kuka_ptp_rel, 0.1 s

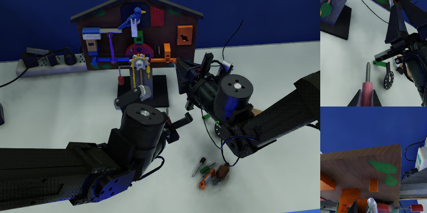R joints 24 119 55 72 -3 99, 499 -72 175, 89 45 10, 1 19 -98, 9. L joints -51 96 54 18 -23 -50, 348 -24 142, 80 -40 -44, -7 -80 60, 10. Camera -43 22 618, 68 -6 -73, -9 -100 0

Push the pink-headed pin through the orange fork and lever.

R: GRIP(0.0)
L: PTP_REL {A1 1.81, A2 1.77, A3 2.90, A4 1.73, A5 1.68, A6 -3.29}
L: GRIP(0.0)
